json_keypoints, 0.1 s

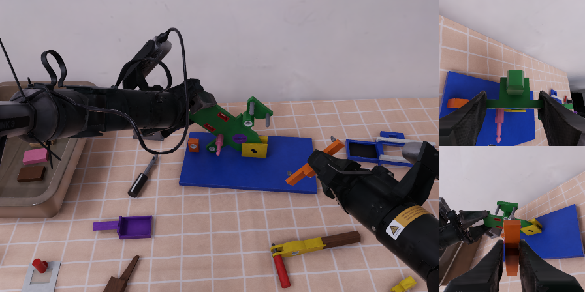R 341 -117 157, 87 43 -24, 16 -71 -68, 14. L 500 65 122, 59 -62 -52, -6 -67 74, 56. Camera 14 18 543, 68 2 -73, -1 -100 -3
{"right": {"points": [236.6, -168.5, 185.8, 338.3, -104.9, 168.6, 343.9, -128.9, 145.6]}, "left": {"points": [429.6, 139.1, 184.2, 498.0, 39.1, 150.1, 502.8, 90.3, 94.2]}}

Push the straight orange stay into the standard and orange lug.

{"right": {"points": [236.5, -168.4, 185.6, 339.3, -109.6, 163.8, 342.6, -123.8, 150.1]}, "left": {"points": [427.5, 123.3, 199.8, 496.6, 31.3, 152.8, 500.9, 79.4, 109.6]}}
